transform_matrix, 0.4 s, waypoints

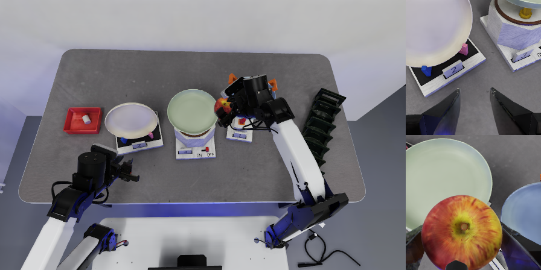R 405 -109 261, 46 46 -76, 67 -74 -3, 67. L 241 213 209, 66 -25 -71, -35 -94 1, 30. Camera -1 -6 942, 41 -4 -91, -2 -100 3
right matrix: 0.576 0.674 0.462 0.405 0.497 -0.738 0.458 -0.109 0.649 -0.034 -0.760 0.261; gripper: 0.067
left matrix: 0.666 -0.351 0.658 0.241 -0.244 -0.936 -0.252 0.213 0.705 0.008 -0.709 0.209; gripper: 0.030

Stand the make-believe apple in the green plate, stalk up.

right matrix: 0.544 0.705 0.456 0.440 0.538 -0.710 0.455 -0.013 0.644 -0.002 -0.765 0.229; gripper: 0.027
left matrix: 0.667 -0.351 0.657 0.241 -0.244 -0.936 -0.252 0.213 0.704 0.008 -0.710 0.208; gripper: 0.031
